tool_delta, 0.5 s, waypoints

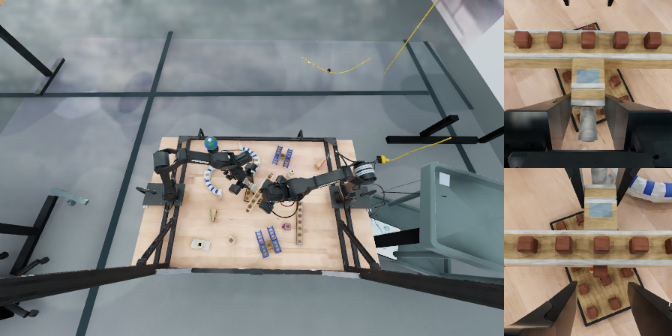R 76 927 277, -41 87 27, 55 0 83, 37. L -7 964 331, 53 77 -36, -54 -1 -84, 31. Camera 1046, 0 91 41, 100 0 0

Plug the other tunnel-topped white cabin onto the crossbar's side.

R492571461492481502507 L500500500500500500469
